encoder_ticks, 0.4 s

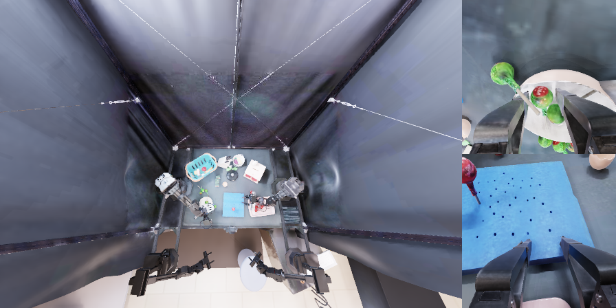R joints 36 14 58 55 -52 -17, -101 -97 29, 15 88 -46, 99 -16 2, 31. L joints -42 7 37 23 51 16, -147 199 26, 26 -18 -95, -25 94 -24, 29. Camera -252 44 1246, 44 -3 -90, 0 -100 3
2456,2209,2705,2675,1451,1852,31,1573,2123,2467,2305,2627,2232,29

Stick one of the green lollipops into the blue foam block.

2456,2209,2705,2675,1451,1852,31,1579,2128,2475,2309,2628,2224,29
